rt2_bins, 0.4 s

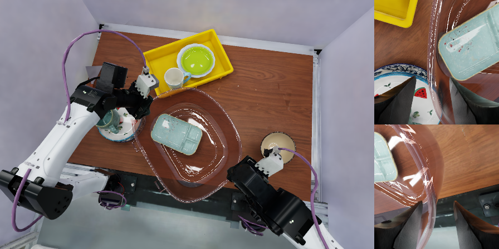R 117 -178 154, 43 8 -90, -43 -86 -28, 44. L 313 192 145, 31 -44 -84, -69 -72 12, 48. Camera 134 -12 794, 20 5 -98, 15 -99 -2

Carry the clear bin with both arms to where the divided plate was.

0 129 129 127 128 128 127 255 128 127 127 127 129 128 247
